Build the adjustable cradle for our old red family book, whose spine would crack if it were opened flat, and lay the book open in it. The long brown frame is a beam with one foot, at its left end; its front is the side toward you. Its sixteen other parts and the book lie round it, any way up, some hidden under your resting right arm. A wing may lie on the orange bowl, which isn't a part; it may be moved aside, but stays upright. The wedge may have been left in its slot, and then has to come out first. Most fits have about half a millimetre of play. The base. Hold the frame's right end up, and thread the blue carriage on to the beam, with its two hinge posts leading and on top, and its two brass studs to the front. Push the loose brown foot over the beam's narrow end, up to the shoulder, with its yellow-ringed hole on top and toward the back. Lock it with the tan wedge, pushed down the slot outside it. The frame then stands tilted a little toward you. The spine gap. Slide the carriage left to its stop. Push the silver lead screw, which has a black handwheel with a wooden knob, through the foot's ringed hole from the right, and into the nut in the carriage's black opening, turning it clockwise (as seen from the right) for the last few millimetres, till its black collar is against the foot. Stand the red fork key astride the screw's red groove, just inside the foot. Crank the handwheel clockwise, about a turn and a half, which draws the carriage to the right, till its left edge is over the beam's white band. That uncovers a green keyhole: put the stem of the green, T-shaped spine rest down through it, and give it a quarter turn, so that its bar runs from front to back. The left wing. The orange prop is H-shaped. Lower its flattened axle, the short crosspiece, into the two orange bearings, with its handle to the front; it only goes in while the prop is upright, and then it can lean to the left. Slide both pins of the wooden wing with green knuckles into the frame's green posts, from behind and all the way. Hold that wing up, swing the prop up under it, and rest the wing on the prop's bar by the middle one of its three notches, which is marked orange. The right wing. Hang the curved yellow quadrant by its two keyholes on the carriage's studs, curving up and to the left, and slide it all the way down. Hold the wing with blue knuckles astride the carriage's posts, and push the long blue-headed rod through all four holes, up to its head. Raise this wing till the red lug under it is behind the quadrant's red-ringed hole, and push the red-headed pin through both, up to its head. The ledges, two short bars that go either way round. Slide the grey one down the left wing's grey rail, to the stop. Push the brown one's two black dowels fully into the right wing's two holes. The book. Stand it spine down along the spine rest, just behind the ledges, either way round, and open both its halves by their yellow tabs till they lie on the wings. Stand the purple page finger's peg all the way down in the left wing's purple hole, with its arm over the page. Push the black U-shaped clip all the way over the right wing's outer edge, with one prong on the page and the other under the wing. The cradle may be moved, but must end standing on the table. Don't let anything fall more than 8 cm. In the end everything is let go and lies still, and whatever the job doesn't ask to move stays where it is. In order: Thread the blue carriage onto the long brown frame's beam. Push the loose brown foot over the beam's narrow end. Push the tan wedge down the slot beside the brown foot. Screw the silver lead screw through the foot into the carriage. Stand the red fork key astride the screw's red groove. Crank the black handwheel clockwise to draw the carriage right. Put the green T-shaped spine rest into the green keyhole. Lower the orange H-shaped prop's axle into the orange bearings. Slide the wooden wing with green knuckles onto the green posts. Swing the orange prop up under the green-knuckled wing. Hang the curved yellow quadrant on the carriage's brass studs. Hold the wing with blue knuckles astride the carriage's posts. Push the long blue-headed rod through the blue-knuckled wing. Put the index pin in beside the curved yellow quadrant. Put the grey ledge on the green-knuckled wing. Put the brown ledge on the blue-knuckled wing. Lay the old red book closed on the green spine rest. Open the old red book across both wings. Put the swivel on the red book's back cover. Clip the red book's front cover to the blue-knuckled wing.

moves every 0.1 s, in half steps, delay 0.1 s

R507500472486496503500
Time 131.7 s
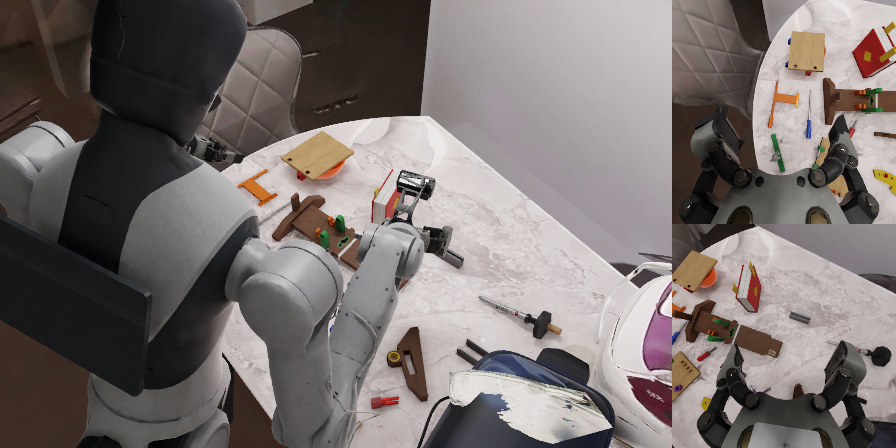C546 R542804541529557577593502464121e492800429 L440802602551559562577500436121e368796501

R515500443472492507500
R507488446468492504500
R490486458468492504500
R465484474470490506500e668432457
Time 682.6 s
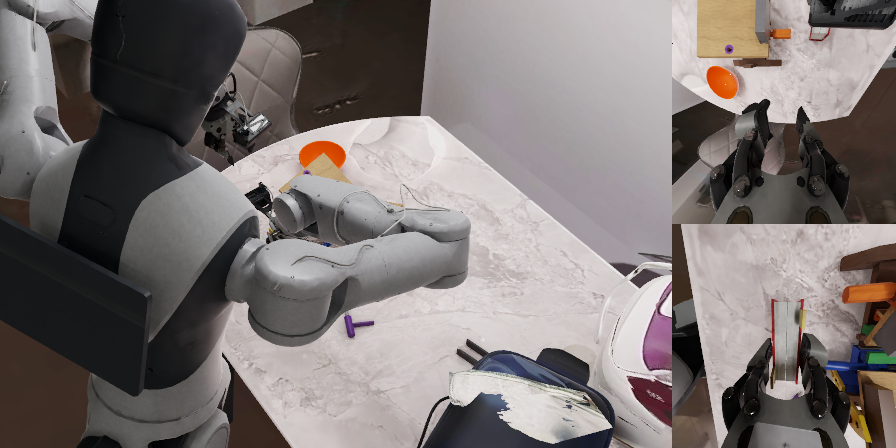C546 R468833550472591531575501566039e541750479 L449796585530595497432519430032e372687562

R496498502
R496498502
R496496502
R496496502
R496496502
R496498502
R496498502
R496498502
R496498502
R496498502
R496498502500500500515
R496496502500500500515
R498498500500500500513
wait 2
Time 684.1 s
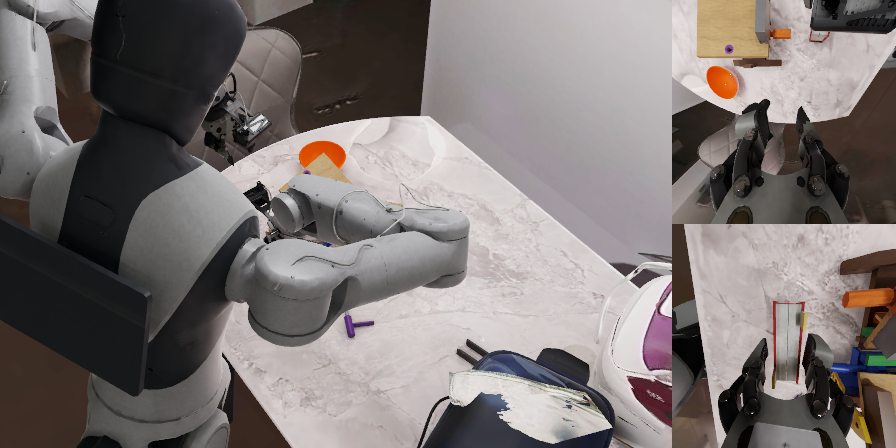C546 R467833550471590532575500566053e541750480 L449796585530595497432519430032e372687562

hold
R509478489 L500500500500500500522
R517456481 L500500500500500500522
R526458465 L500500500500500500513
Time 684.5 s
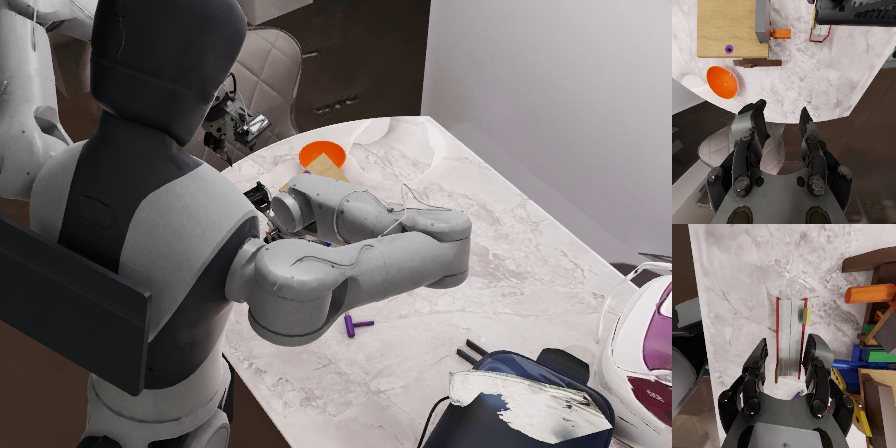C546 R468831548471591531575501566053e542749478 L449796585530595497432519430047e372687562

R533472446
R537482434498500498500
R526490461
R534490468e520500453 L515506477500502506500
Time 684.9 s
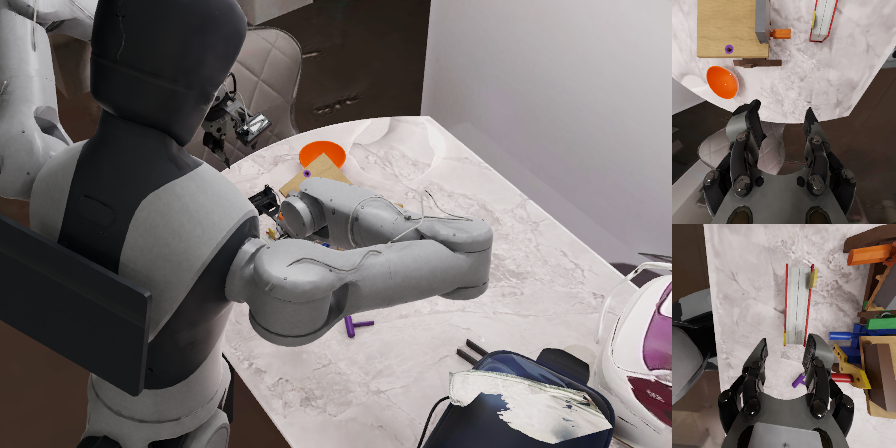C546 R473825538471591531575501567053e548745468 L449796585530595497432519430054e373687562

R548486457e525496435 L530512452501504512500
R555484449 L537514436501506514500
R536488468 L522510459500504508500
R543486474498502498500 L520518463500504508500
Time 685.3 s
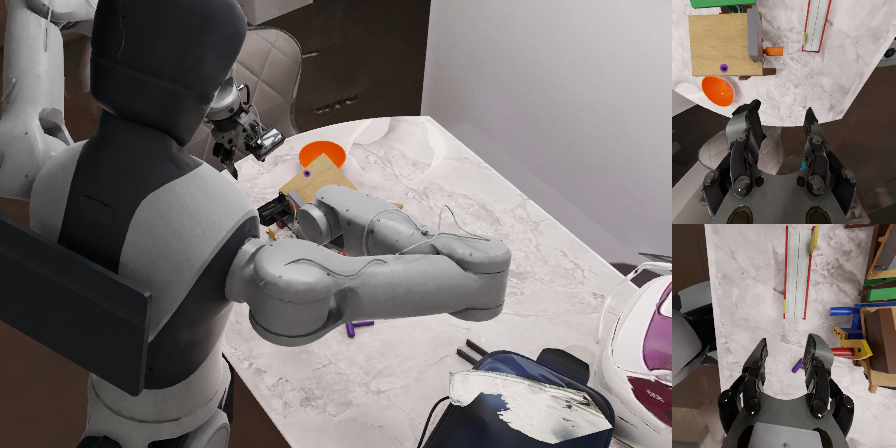C546 R481822531471591531575501567053e552743457 L455798577523597497429515431054e382685561

R552482465 L524532457503502512500
R564478463 L531538444501504512500e558518505
R545486476 L518524463500504508500e530518506
R545484478 L520526465500504506500
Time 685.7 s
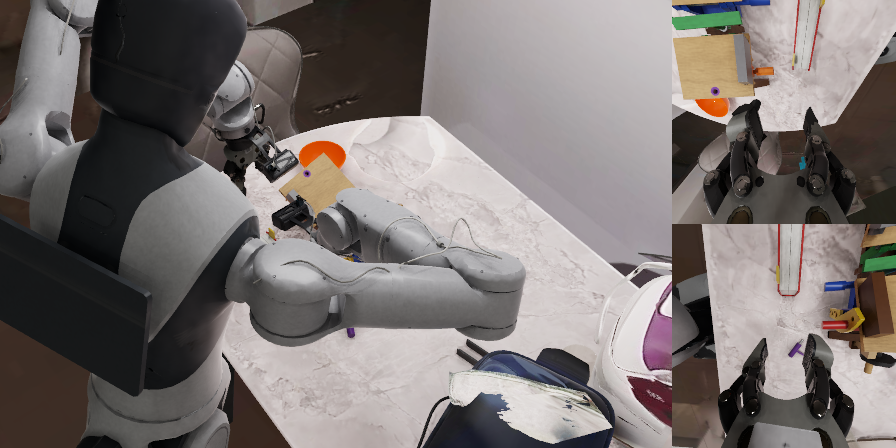C546 R490819525472591530574501567053e555740446 L459804569516599498427510432054e392687561

R555478471 L526534459501502510500
R569472470e498490418 L529542446499504512500
R545480484e497498444 L520526469500504506500
R546484498502504502500 L519530471500502506500
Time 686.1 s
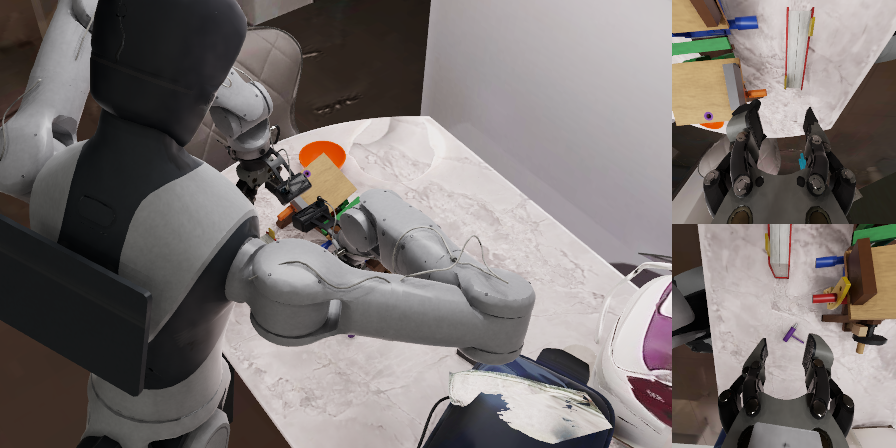C546 R500814520472591530574501567053e555737434 L463810561510600498425506434054e402691560

R556482505 L522542465503502510500
R577476516 L525550451501504512500
R551482513 L516532469500502506500e530534502
R524492507 L515530479500502504500e520534505
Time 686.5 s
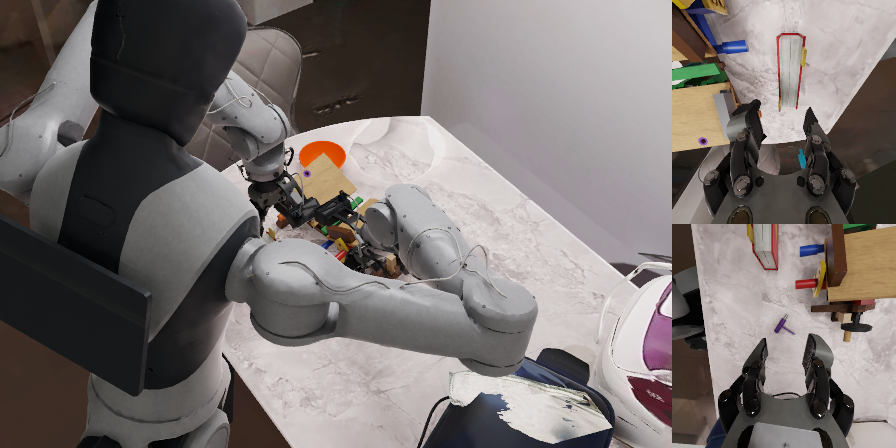C546 R510811521471591531575501567053e555736429 L467818554503600499424502435054e411696558

R506498500 L515536479
R506500500 L515536475500502504500
R504498500 L509530482
R504498500 L509524485500500504500
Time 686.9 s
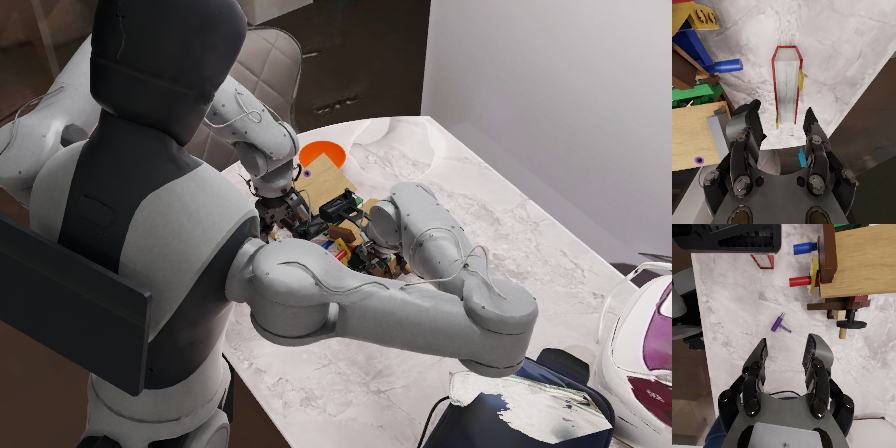C546 R511810521471591531575501566053e555736429 L470824550501600500424500435054e416702558

R504500500 L505516490
L504512496
L502514500
L502516500
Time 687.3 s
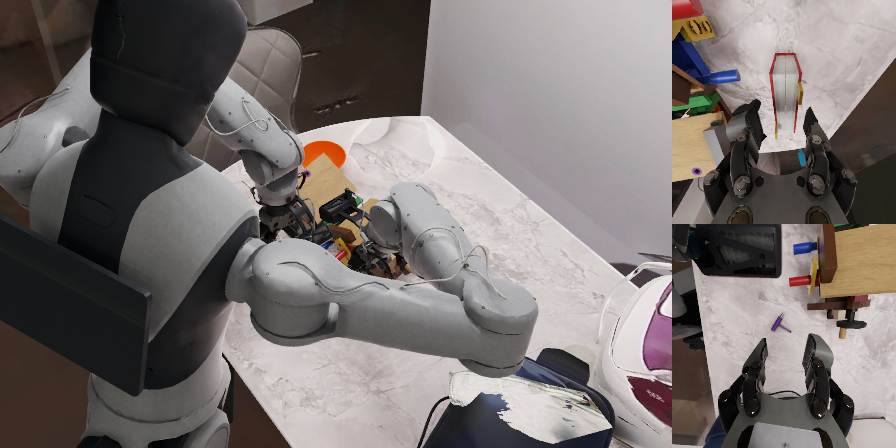C546 R511810521471591531575501566053e555736429 L471827548499600500424499435054e419704557

L500516500
L500514500
L500514500
L500510500e496514506
